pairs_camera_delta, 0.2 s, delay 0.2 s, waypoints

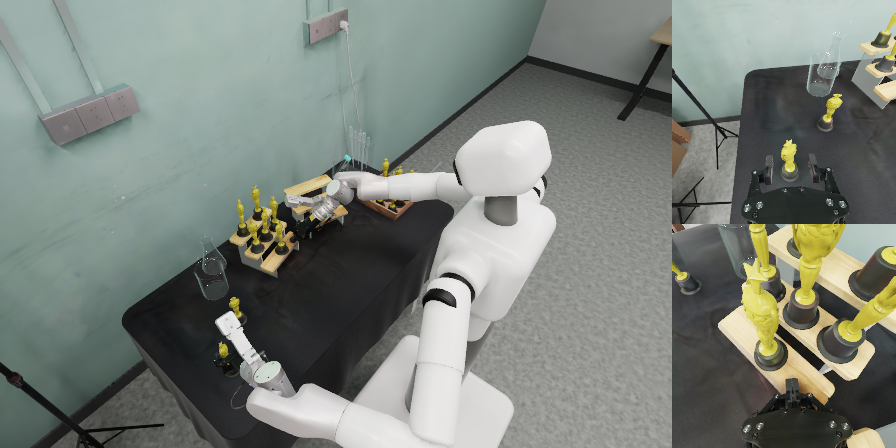R -156 58 1447, -68 65 33, -31 -66 68, 0. L -279 329 1032, -60 -4 80, 71 -48 51, 48. Camera 1115, 0 -72 -69

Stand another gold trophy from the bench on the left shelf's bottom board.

R: position x=+1 y=-1 z=+2 rotation rx=-0.1 ry=+0.2 rz=+0.1 | L: position x=-7 y=+22 z=+31 rotation rx=+0.0 ry=-0.1 rz=-0.3 grip=+1
